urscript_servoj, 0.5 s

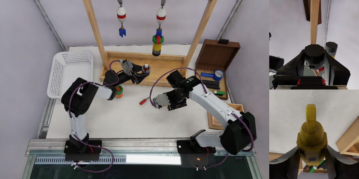R joints 30 74 60 -65 -4 -77, 213 -205 120, 11 15 -98, 94 30 16, 44. L joints -31 112 49 78 37 -10, 371 -35 194, 36 -91 21, 93 37 -1, 47. Camera -180 3 948, 50 2 -87, 0 -100 -2
servoj([0.5293, 1.2951, 1.0385, -1.1411, -0.0698, -1.3450]) # right
rq_move(128) # right
servoj([-0.5355, 1.9497, 0.8601, 1.3529, 0.6414, -0.1663]) # left
rq_move(121) # left

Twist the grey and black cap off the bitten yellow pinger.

servoj([0.5710, 1.4166, 0.8128, -0.9336, -0.0126, -1.4182]) # right
rq_move(169) # right
rq_move(163) # left
